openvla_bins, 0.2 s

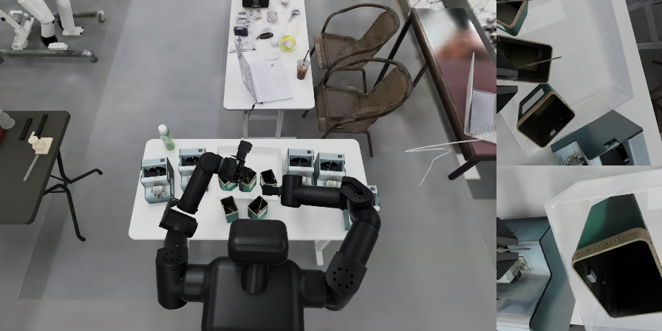R 215 98 1443, 20 -11 97, 5 -99 -13, 8. L 1 40 1376, 33 14 93, 88 31 -36, 10. Camera 1426, -1 -48 -88

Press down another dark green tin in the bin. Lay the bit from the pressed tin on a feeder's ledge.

102 121 108 133 117 115 18 125 109 143 111 111 111 29
